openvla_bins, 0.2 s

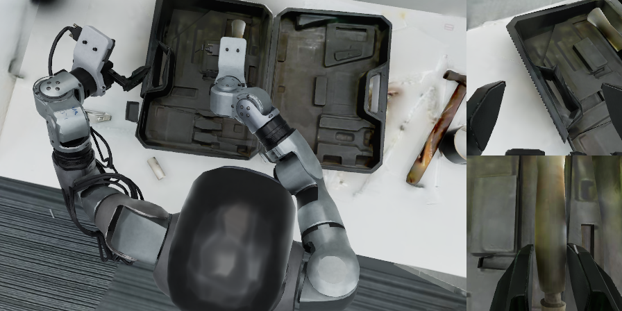R -1 -186 764, 6 -51 86, 99 12 0, 24. L -199 -189 658, 49 -58 65, 80 59 -8, 82. Camera 797, -1 -10 -99

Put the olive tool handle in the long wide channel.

127 129 132 129 128 129 0 128 128 128 128 128 128 255
